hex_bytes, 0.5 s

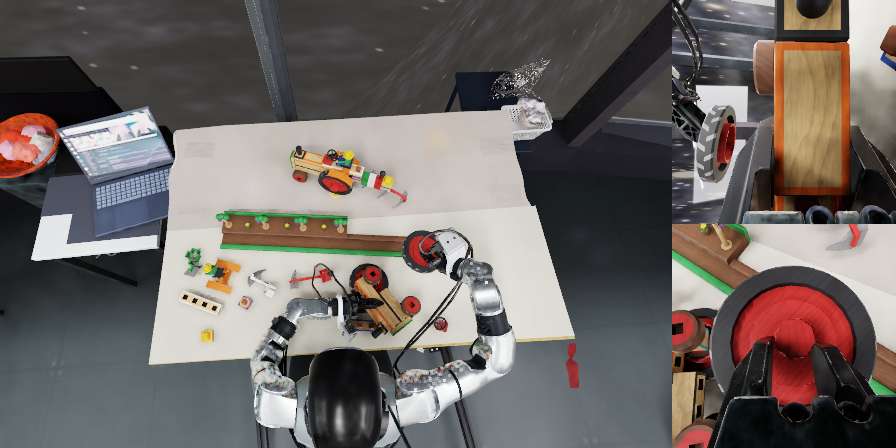R 224 860 264, -44 70 56, 84 10 53, 25. L 99 963 140, 99 11 5, -11 99 -12, 31. Camera 1031, -2 93 37, 100 2 0

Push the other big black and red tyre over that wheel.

8BF5BB8EFA2A7C9637DD6800800800800800800C9F
